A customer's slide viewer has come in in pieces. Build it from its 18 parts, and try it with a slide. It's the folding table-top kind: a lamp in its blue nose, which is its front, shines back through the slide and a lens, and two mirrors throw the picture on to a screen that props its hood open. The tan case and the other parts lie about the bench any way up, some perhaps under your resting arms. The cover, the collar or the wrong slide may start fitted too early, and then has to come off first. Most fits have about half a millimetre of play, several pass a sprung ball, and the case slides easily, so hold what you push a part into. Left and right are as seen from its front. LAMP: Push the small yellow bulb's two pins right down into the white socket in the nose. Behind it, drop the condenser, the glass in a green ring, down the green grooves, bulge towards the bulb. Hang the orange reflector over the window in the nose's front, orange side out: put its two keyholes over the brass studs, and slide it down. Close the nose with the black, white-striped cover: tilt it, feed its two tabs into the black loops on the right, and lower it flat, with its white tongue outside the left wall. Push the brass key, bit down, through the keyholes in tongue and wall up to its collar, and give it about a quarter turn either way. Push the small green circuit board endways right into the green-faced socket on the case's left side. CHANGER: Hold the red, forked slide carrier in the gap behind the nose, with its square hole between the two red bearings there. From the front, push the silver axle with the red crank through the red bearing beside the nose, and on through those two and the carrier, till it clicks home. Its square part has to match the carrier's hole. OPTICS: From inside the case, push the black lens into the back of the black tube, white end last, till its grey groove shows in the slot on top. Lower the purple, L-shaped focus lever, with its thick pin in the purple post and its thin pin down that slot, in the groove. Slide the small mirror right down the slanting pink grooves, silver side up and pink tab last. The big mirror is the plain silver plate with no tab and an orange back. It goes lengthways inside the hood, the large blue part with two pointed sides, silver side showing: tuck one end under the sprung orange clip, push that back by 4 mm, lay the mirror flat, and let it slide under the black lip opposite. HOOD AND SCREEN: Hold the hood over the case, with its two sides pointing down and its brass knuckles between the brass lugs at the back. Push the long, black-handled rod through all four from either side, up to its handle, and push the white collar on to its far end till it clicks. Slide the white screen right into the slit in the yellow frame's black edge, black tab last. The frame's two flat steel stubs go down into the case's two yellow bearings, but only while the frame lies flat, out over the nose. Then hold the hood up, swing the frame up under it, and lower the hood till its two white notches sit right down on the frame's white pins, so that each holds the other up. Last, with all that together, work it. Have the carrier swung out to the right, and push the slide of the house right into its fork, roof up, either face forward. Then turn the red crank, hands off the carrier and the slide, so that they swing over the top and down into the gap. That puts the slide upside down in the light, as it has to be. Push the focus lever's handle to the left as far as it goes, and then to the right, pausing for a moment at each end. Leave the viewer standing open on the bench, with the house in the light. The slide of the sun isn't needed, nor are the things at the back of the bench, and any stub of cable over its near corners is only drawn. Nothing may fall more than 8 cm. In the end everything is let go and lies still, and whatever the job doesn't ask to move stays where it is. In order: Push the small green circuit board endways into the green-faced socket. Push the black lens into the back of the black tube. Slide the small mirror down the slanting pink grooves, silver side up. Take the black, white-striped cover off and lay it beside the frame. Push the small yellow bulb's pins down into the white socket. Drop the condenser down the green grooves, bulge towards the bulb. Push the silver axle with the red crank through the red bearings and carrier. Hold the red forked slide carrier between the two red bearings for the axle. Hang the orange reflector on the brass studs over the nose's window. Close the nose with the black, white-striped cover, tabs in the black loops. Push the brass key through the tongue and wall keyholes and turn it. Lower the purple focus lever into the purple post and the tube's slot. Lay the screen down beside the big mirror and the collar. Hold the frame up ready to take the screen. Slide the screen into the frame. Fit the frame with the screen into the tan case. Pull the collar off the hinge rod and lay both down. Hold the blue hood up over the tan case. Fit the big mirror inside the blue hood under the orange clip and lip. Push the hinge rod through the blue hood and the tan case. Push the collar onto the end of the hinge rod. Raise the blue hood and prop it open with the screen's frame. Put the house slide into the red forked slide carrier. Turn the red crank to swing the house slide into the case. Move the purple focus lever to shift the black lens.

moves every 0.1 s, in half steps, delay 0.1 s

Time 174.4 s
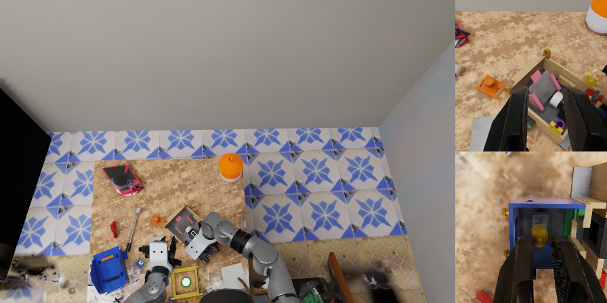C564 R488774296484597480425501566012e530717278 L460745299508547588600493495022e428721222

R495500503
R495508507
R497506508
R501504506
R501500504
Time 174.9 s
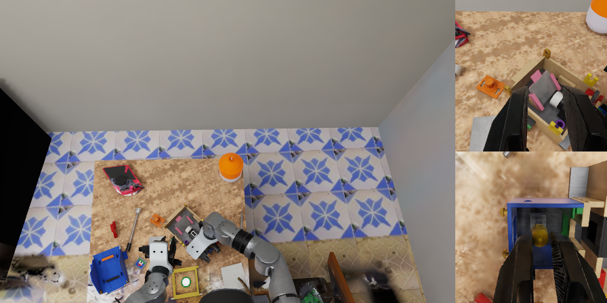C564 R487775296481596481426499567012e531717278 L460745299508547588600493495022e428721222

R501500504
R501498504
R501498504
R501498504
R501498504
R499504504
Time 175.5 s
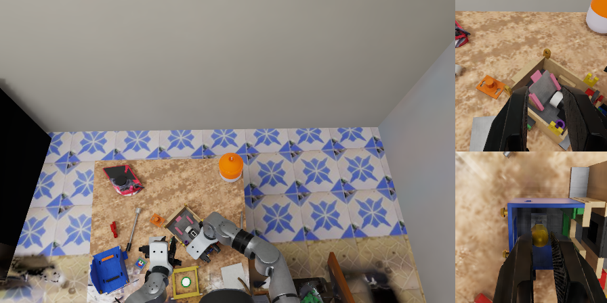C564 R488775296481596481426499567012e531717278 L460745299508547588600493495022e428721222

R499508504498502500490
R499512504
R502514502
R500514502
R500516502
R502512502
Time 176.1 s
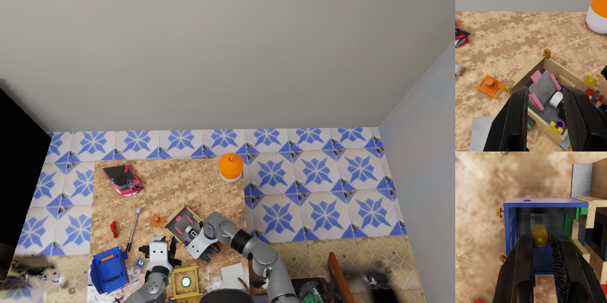C564 R488777296481596480426500568012e529718277 L460745299508547588600493495022e428721222

R500500500
R500500500
hold
hold
hold
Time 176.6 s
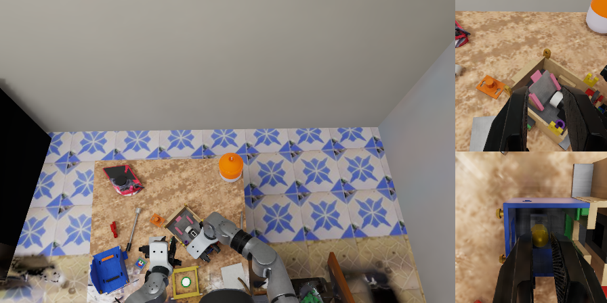C564 R488777296481596480426500568012e529718277 L460745299508547588600493495022e428721222

R500504502496496497490
R500506502494494497490
R502512502496496497490
R502518502
R502516500
R500500500500500500490
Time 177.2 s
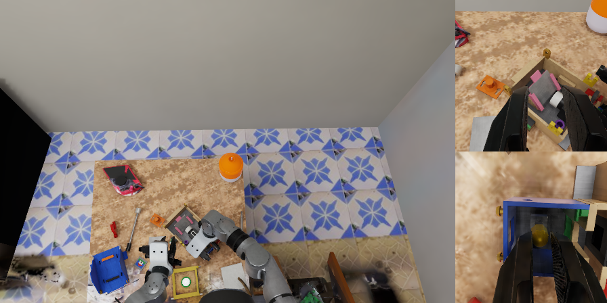C564 R487777296484596476423503564012e524717276 L460745299508547588600493495022e428721222

R500500500
hold
hold
hold
hold
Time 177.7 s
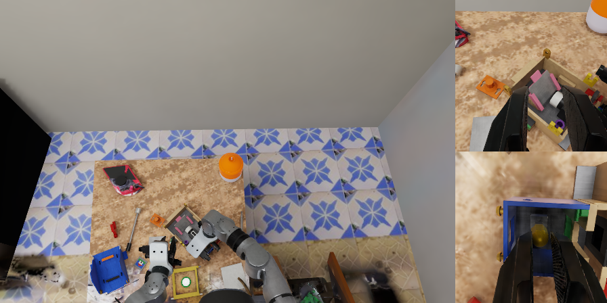C564 R487777296484596476423503564012e524717276 L460745299507547588600493495022e428721222

R500504502
R500506500
R502506502
R500504500
hold
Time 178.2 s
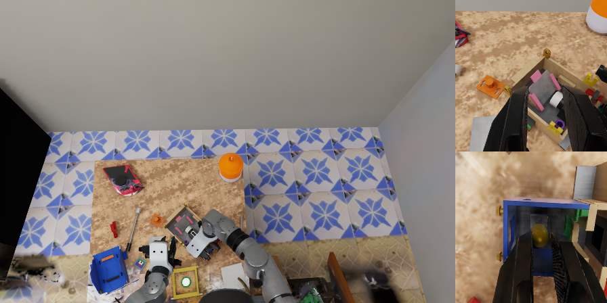C564 R487777296484596476423503564012e524717276 L460745299507547588600493495022e428721222

R500502500
hold
R500504500
R502504502
R502506502
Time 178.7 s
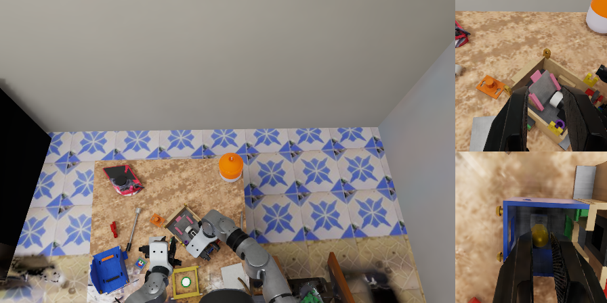C564 R487777296484596476423503564012e524717276 L460745299507547588600493495022e428721222

R500506500
R502504502
R500502500
R502502500
hold
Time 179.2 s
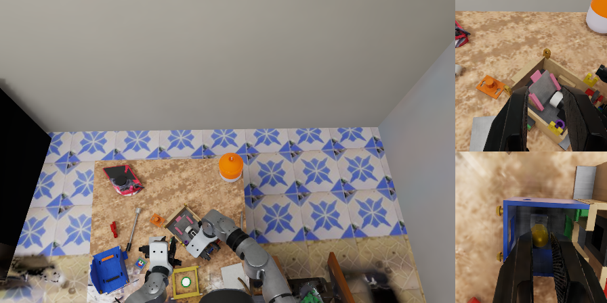C564 R487777296483596476423503564012e524717276 L460745299507547588600493495022e428721222

hold
R502504502
R502506502
R502506502
R500500500
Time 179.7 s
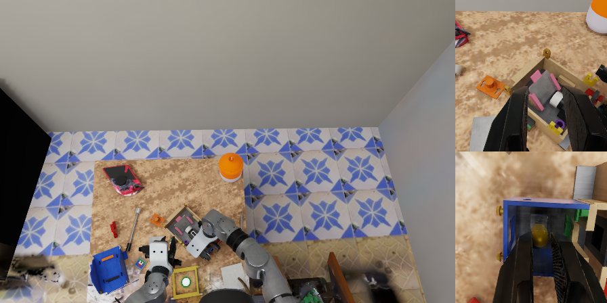C564 R487777296484596476423503564012e524717276 L460745299507547588600493495022e428721222

R500500500500500500490
R500498500
hold
hold
hold
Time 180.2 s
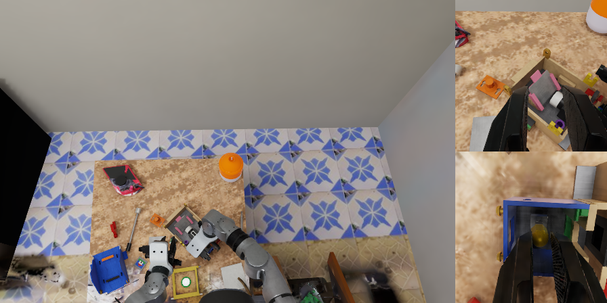C564 R487777296483596476423503564012e524717276 L460745299507547588600493495022e428721222

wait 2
R500496498
R500494498502504500490
R501490496
R499490496504504501490
R497492495
R497496495
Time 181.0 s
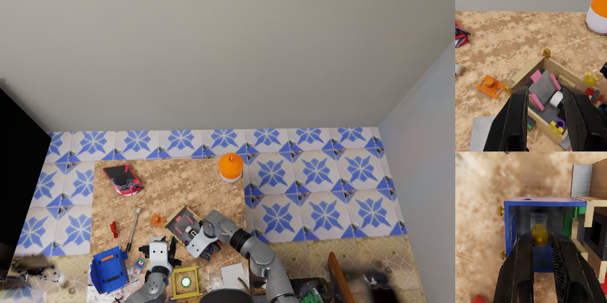C564 R488776296482596478425501566012e528717277 L460745299507547588600493495022e428721222

R498498498
hold
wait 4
R498502498
R500506498502498498490
R500508498
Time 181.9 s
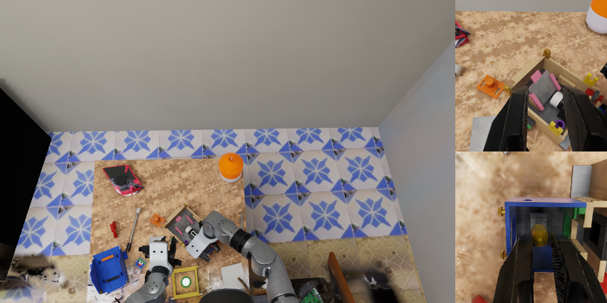C564 R487776296482596479425501566012e529717277 L460745299507547588600493495022e428721222

R500510498
R500508498
R502508498
R500506498
R500504498
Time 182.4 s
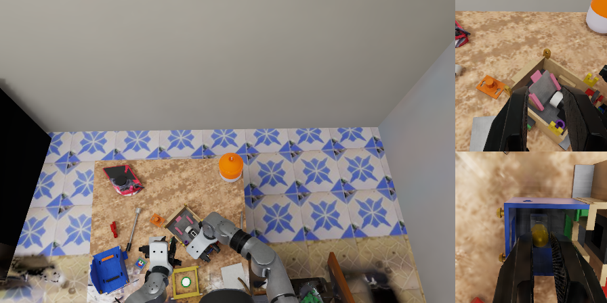C564 R487777296483596480425500566012e528717277 L460745299507547588600493495022e428721222

hold
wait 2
R500498498498500500490
R500494498498502502490
R500500498
R498504498
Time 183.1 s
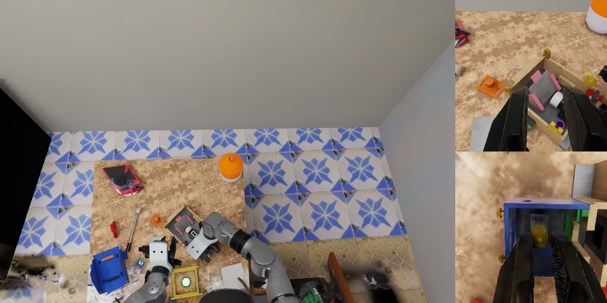C564 R488777296483596479425500566012e528718277 L460745299507547588600493495022e428721222

R498508500
R500510500
R500510500
R500510498
R500508498
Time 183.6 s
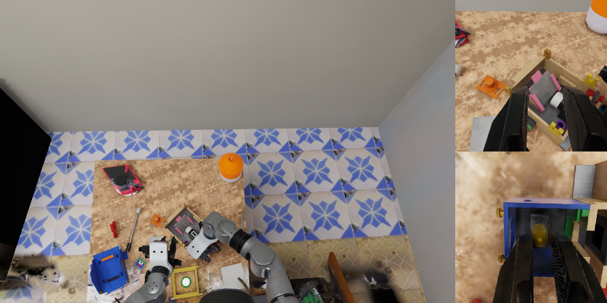C564 R488777296483596478424501565012e528718277 L460745299507547588600493495022e428721222

R500500500500500500490
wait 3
R500500500
R500498500
R500498500500500500514
R500498500500500500509
R500498500500500500506
hold
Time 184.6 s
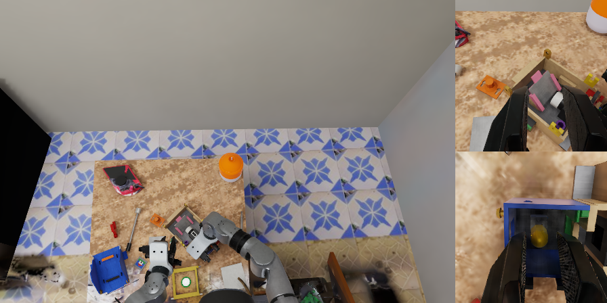C564 R488777296483596478424501565020e528718277 L460745299507547588600493495022e428721222

hold
hold
R503490505
R503482505
R503472507
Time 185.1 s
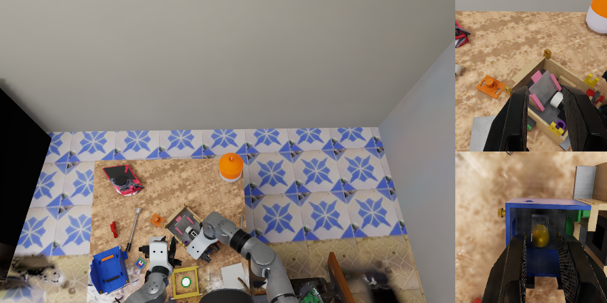C564 R488777296483596478424501565020e528717277 L460745299507547588600493495022e428721222

R501466508
R499466508
R499470506
R499480506
R497488506
